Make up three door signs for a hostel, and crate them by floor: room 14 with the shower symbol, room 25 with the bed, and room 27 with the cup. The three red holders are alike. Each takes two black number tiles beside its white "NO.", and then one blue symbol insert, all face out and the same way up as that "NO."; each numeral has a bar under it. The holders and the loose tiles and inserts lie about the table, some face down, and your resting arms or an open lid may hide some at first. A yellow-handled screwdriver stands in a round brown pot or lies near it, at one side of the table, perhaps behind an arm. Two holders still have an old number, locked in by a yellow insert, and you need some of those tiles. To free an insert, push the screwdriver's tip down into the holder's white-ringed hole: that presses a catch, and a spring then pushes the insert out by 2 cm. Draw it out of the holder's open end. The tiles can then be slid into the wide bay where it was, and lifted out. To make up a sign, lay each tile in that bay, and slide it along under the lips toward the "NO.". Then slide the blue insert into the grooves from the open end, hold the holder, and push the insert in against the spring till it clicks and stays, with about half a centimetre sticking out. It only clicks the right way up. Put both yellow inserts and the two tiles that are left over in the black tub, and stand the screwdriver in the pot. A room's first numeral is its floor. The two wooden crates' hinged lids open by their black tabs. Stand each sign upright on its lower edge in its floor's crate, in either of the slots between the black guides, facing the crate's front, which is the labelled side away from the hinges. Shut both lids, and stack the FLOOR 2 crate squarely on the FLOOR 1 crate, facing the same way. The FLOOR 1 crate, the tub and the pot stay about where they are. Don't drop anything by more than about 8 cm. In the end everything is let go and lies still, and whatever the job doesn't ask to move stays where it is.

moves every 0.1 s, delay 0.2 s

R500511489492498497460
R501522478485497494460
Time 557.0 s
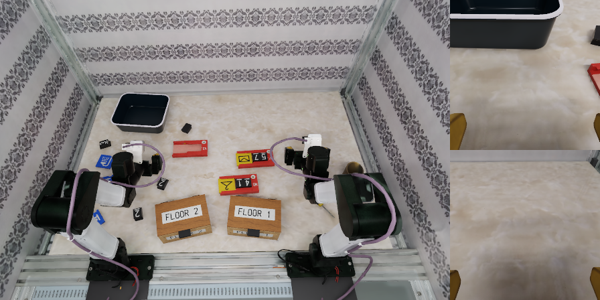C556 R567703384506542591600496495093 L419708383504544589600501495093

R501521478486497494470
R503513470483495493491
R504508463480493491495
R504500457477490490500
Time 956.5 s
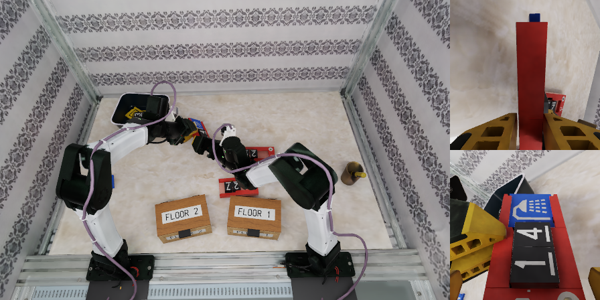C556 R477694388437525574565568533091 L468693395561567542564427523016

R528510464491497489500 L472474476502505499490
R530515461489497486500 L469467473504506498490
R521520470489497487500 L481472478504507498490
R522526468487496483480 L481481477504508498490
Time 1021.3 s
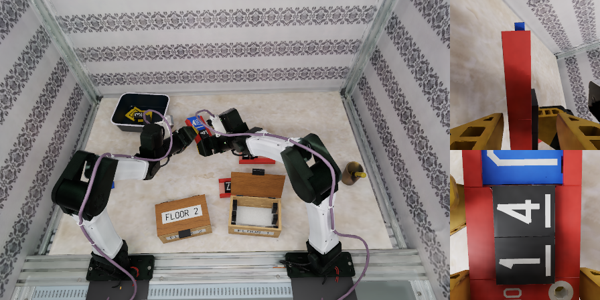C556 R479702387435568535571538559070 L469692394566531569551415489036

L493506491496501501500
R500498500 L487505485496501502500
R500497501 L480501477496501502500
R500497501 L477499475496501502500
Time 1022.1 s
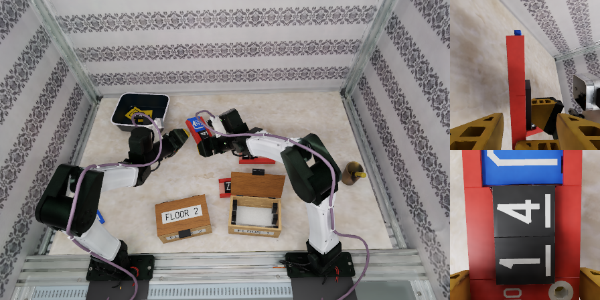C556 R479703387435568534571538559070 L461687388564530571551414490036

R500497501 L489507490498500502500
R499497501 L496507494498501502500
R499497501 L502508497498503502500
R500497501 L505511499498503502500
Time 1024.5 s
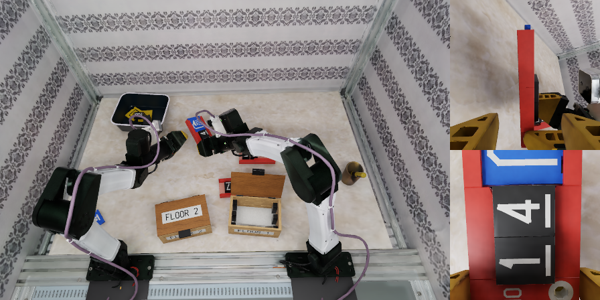C556 R479703387435568535571538559070 L460689386564532570552415491044

L513507512499499499500
L509503512
R500498500 L506499512501497498500
R500498500 L504497510501497497500
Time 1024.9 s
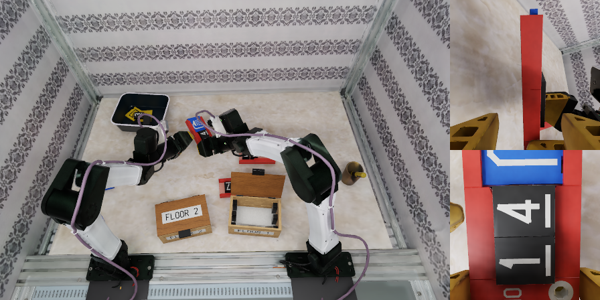C556 R479703387435568535571538559070 L465693388565535567553416492044

L503498509501497497500
L503498509501498497500
L504499509501498498500
L505498509501498498500
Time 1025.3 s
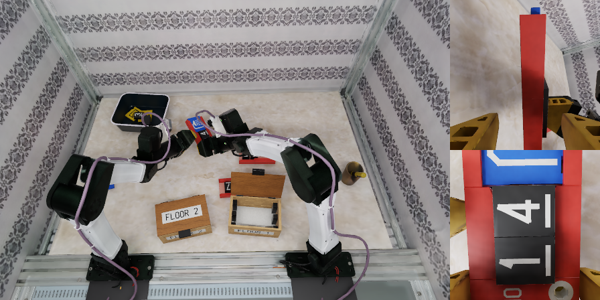C556 R479703387435568535571538559070 L467694390565535567554416492044

L504497508501498498500
L502497506501498497500
L500497505501497497500
L499497504500497497500
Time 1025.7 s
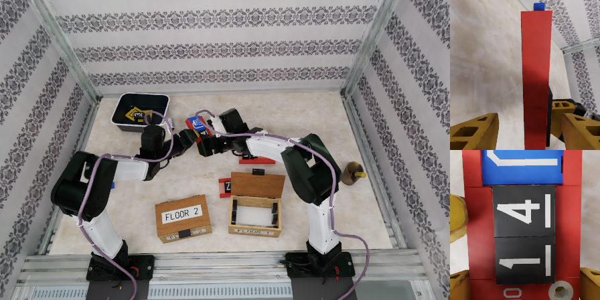C556 R479702387435568535571538559070 L469695392566535567554416491044

L499497504500497498500
L498497503500497498500
L498497503501498498500
L499497503
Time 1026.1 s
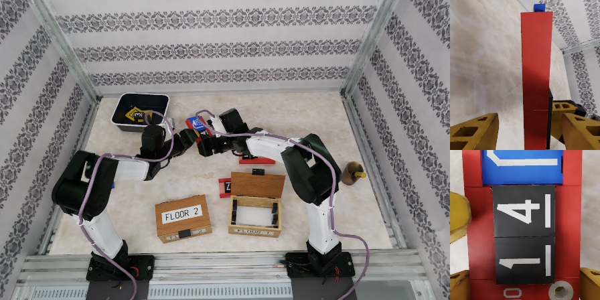C556 R479702387435568535571538559070 L469695392565535567553416492044

L499498502
hold
hold
hold
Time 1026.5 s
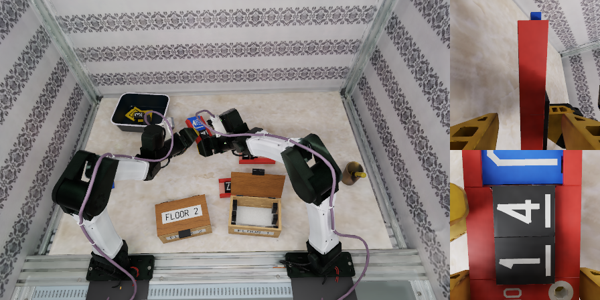C556 R479702387435568535571538559070 L469694393565533568552415492044

hold
hold
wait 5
L500501499499500500464
L500501499499500500464
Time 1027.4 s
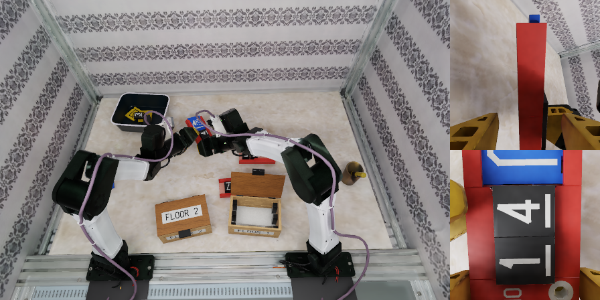C556 R479702387435568535571538559070 L469694393565533568552415492044

L500501499499500500481
L499501499499500500493
L500501499499500500493
L500501499499500500493
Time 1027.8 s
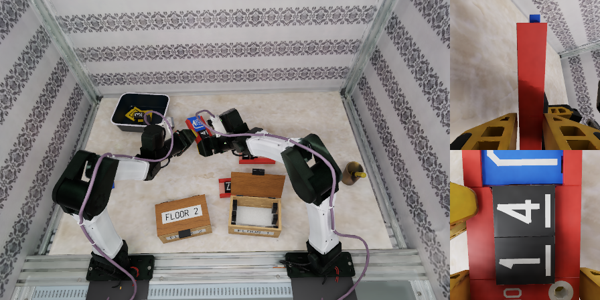C556 R479702387435568535571538559070 L469694393565533568552415492016

hold
hold
R500500500499500500522
R500500500499500500522
R500501500499500500515
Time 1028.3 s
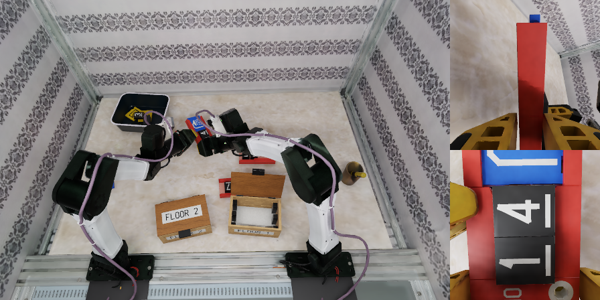C556 R479702387435567535571538559075 L469694393565533568552415492016

R501503499 L500496501
R501505499 L500495502
R501505499 L501495501
R508502495497500498500 L501495501
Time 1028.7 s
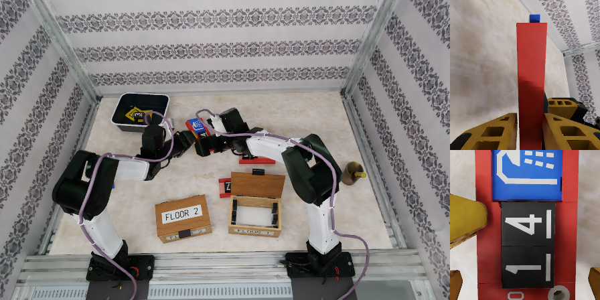C556 R478701388434566536571538559091 L468696393565535567553415494016

R516498491496499497500 L501495501
R522491486496499497500 L500495502
R526486482496499497500 L501495501
R526489480495498497500 L501495501
R521498480494497497500 L501496501
R518506483493498497500 L500497501
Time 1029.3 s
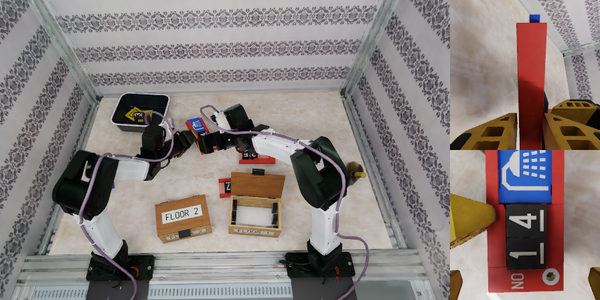C556 R483694387435566538572538559091 L468695393565535568552415494016

R517511484493498497500 L500498501
R514512487493499497500
R508513489494498497500
R502515490495497498500
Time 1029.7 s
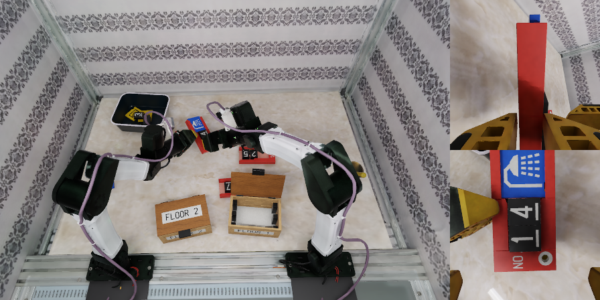C556 R487690385435566538572538558091 L469694393565534568552415492016

R499517491495497498500
R497519491495497498500
R495520492495497498500
R496520493496497498500
R496520493496497498500
R496520493495497498500
R496520493496497498500
R496520493496497498500
R497520494496497498500
R498518495496498498500
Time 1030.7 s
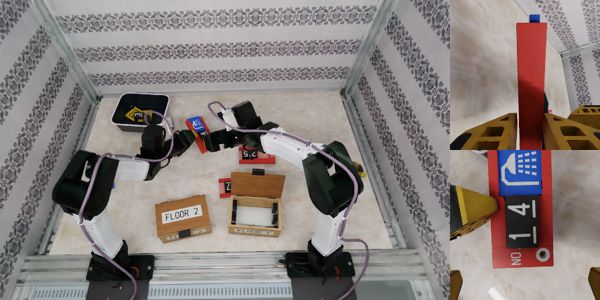C556 R487690385435566537572538557091 L469694393565534568552415492016

R500513496497498498500
R500506498
hold
hold
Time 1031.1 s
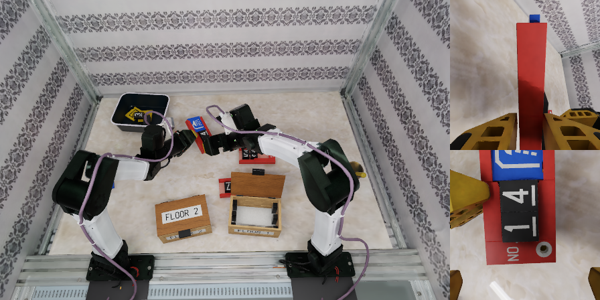C556 R487695383435568534572539557091 L469694393565534568552415492016

hold
hold
R495503503501501501500
R488506507502501502500
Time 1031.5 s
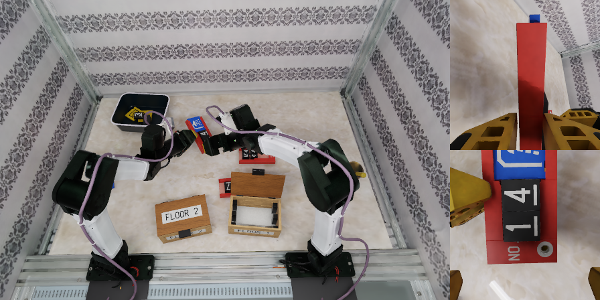C556 R487695383435568534571539558091 L469694393565534568552415492016

R484509509
R484509510
R487503512502502502500
R489497514503503503500
R491491515504503503500
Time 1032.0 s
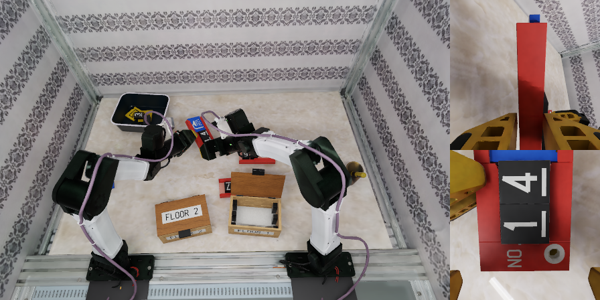C556 R483702382435570530570540559091 L469694393565534568552415492016

R490489515505503503500
R490488515505503503500
R489490515505503503500
R490492516504503503500
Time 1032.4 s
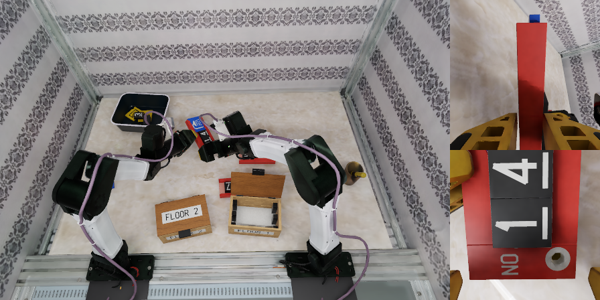C556 R481704383435570529570540559091 L469694393565534568552415492016

R492491516504504503500
R493488515504504503500
R494485514504504503500
R494485514505504503500
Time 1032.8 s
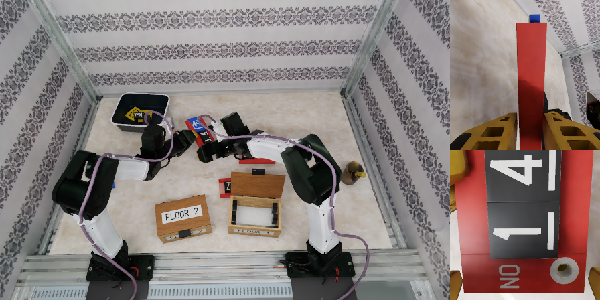C556 R480706383435570529570540559091 L469694393565534568552415492016

R495485514505504502500
R496486514504504502500
R497488512504503502500
R499493509503503501500
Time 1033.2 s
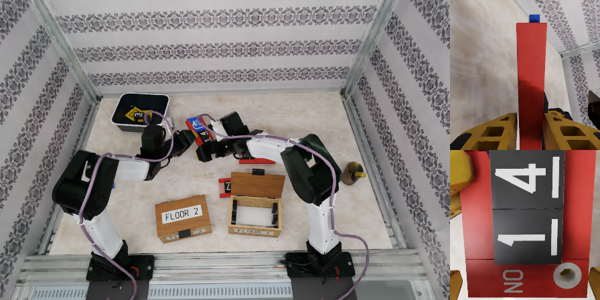C556 R479705384434569530570540559091 L469694393565534568552415492016

R501499504
R501501502
hold
hold
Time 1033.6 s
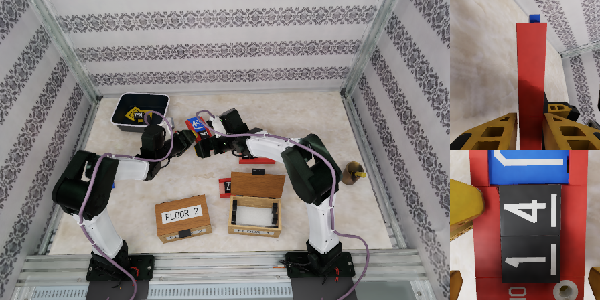C556 R478702386434567534570540559091 L469694393565534568552415492016

hold
hold
R500500499500499500469
R500500499500499500469
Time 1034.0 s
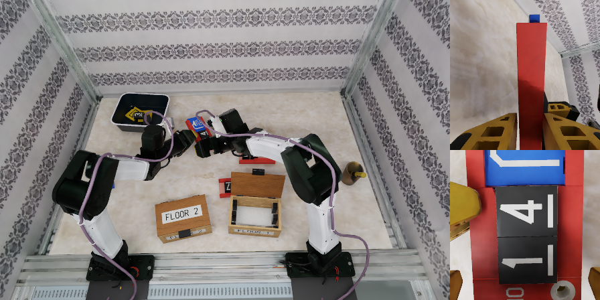C556 R479702387435567534571539559091 L469694393565534568552415492016

R500500499499499500484
R499500499499499500490
R500500499499499500490
R499500499499499500490
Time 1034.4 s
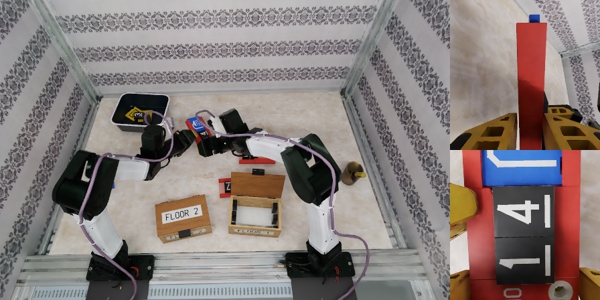C556 R479703387435568535571539558070 L468694393565534568552415493016

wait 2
L500500500500500500522
R500500498 L500500499500500500522
L500501499500500500515
R499495500 L499504497
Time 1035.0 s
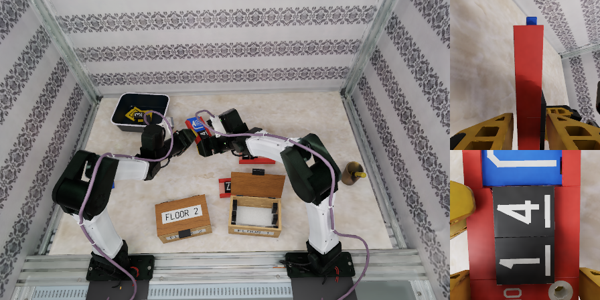C556 R479703387435568534572539558070 L468694394565533569552415492029

R499494500 L499504497
R499494500 L499504497
R499494500 L493504491498501501500
R499494500 L487503484497501501500
R499494500 L479499476497501502500
R500494501 L475496471497501502500
R500495501 L476496471497502502500
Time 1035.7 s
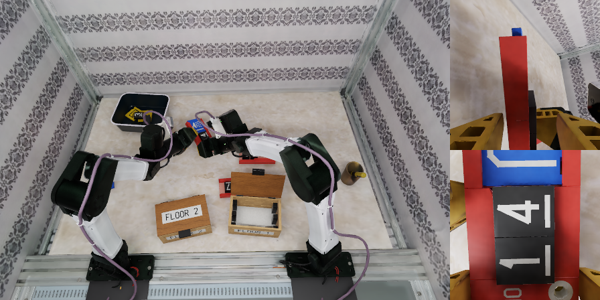C556 R479704386435569533571539558070 L466693392564533569552415492037

R500495501 L484503475497503502500
R500495501 L487507479496503502508
R500495501 L488509482496502503508
R500495501 L488506483497501503500
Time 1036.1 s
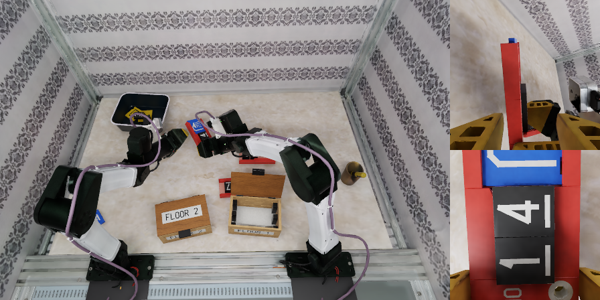C556 R479704386435569533571539558070 L460687387563530571551414491040

R500495501 L494507487498501503500
R500495501 L500511491497502502500
R500495501 L504516494496503503500
R500495501 L506517496496503503500
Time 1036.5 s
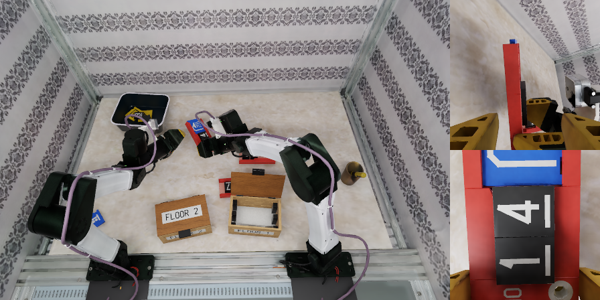C556 R479704386435569533571539558070 L458686386563530572551414491044

R500495501 L506518498496502502500
R500496501 L506517498496502502500
R500496501 L506512498497502502500
R500498501 L504508499498502502500
L503507499
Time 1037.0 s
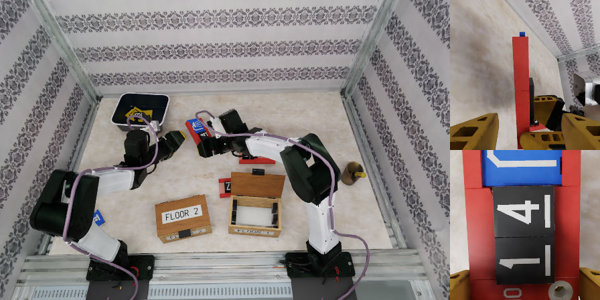C556 R479703386435569533571539558070 L459688386563532571551415493044

L503507499
L503507499
L503506499
L502505499
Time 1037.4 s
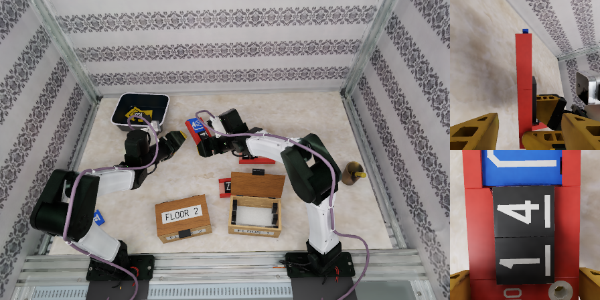C556 R479703386435568533571539558070 L459689385563532571551415493044

L501503499
L500503499
L500503499
L500502499
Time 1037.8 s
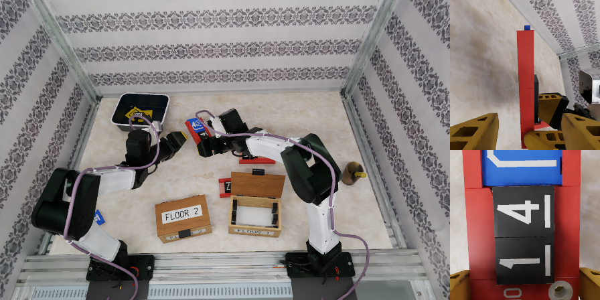C556 R479703386435568533571539558070 L460690385563533570553415493044

hold
hold
hold
hold
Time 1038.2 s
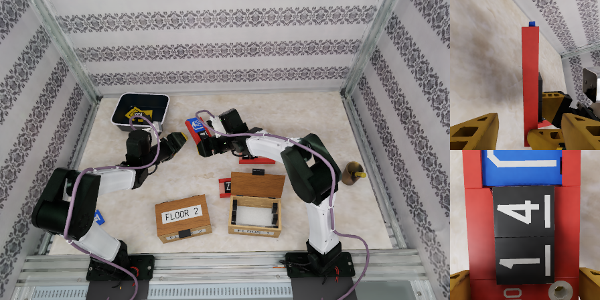C556 R479703386435568533571539558070 L459690385563534570553415494044

L506501505
L511503510499500499500
L514506513
L513505513
L509503512500498498500
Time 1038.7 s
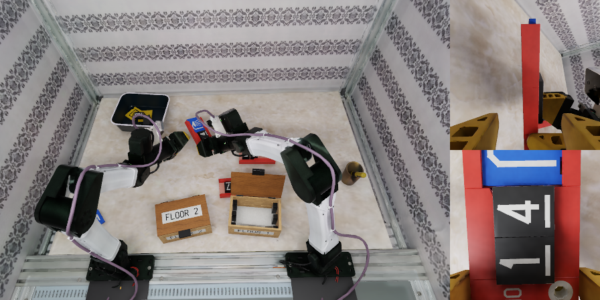C556 R478703386435568533571539558070 L463692387565535567553416493044

L507500512501498498500
L504496511501497497500
L503496510502497497500
L504496510502497498500
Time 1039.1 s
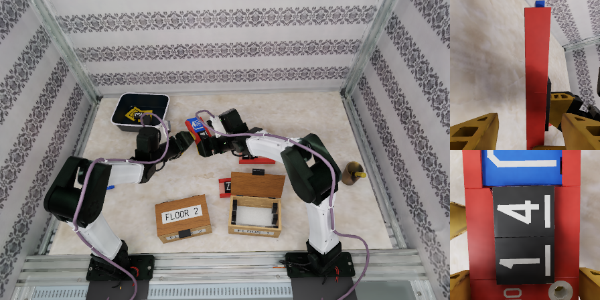C556 R478703386435568533571539558070 L466695389566537565553416494044

L504498510502497498500
L505497511502497498500
L502497510502496498500
L500495508502496498500
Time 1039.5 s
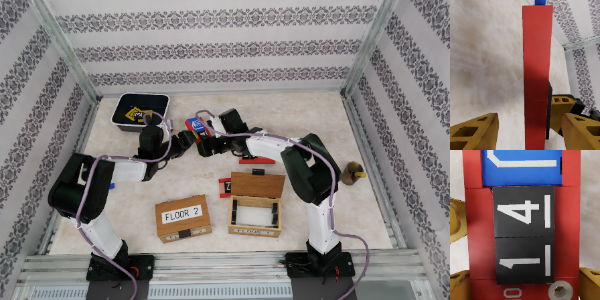C556 R478703386435568533571539558070 L468696390567537564553416494044

L498494507502496498500
L498494506502496498500
L498494506502496498500
L498495506502496498500
L498495505502497498500
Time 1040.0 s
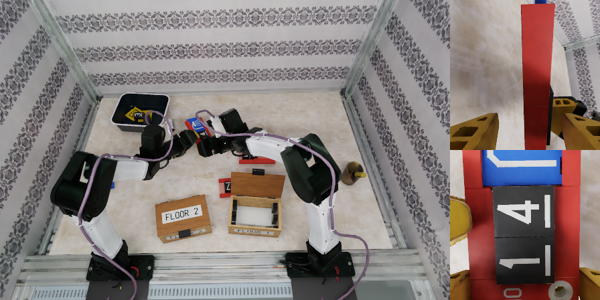C556 R478703386435568533571539558070 L469696391567537565553416494044

L499497503501498498500
hold
hold
hold
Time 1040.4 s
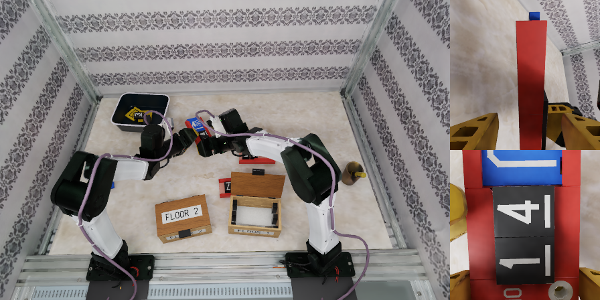C556 R478703386435568533571539558070 L468694392565535567552415494044

L500502499
L500502499
L500502499
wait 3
L500501499500500501464
L500501499500500501464
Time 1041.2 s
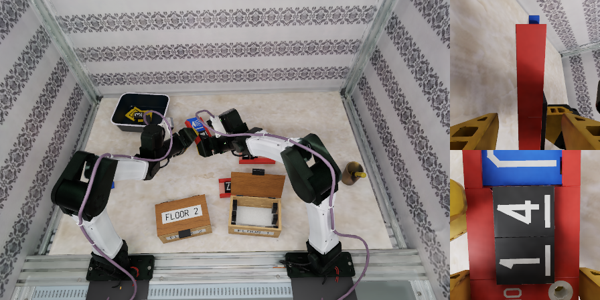C556 R478703386435568533571539558070 L468694393565534567551414494044

L500501499500500501481
L500501499500500500493
L500501499500500500493
L500501499500500500493
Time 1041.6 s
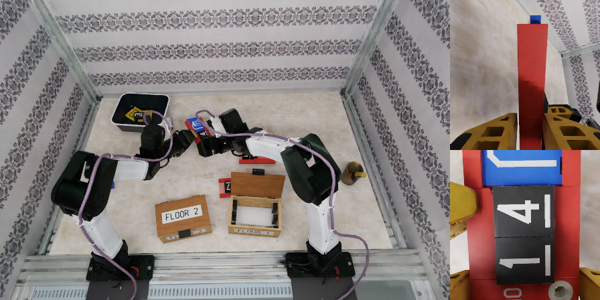C556 R478702386435568533571539559070 L468694393565535568551414494016

hold
hold
R500501500500500500522
R500501500500500500522
R501501499500500500515
